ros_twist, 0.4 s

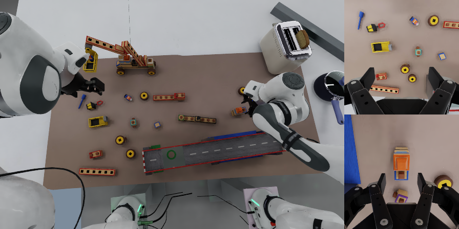R 534 -272 116, 0 0 -100, 99 15 0, 58. L 549 434 371, 2 3 -100, 5 -100 -2, 87. Camera 324 140 934, 23 -2 -97, -5 -100 1

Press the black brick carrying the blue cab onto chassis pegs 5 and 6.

right_twist: {linear: {x: 0.001, y: 0.001, z: -0.044}, angular: {x: 0.00, y: 0.00, z: 0.00}}
right_gripper: {position: 0.058}
left_twist: {linear: {x: 0.000, y: 0.000, z: 0.000}, angular: {x: 0.00, y: 0.00, z: 0.00}}
left_gripper: {position: 0.087}
